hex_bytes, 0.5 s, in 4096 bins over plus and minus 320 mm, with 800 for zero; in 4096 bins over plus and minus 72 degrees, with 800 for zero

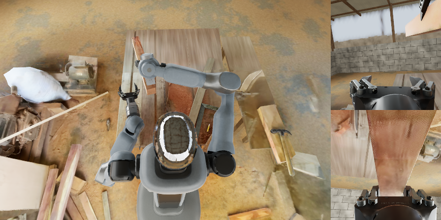R -131 781 757, -22 62 75, -96 0 -28, 48. L -234 913 688, -25 5 97, 96 12 24, 86. Camera 1205, 0 88 48, 100 -1 0

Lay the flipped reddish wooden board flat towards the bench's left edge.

800800800800800800F748AC8FE85F8739647DC2D9
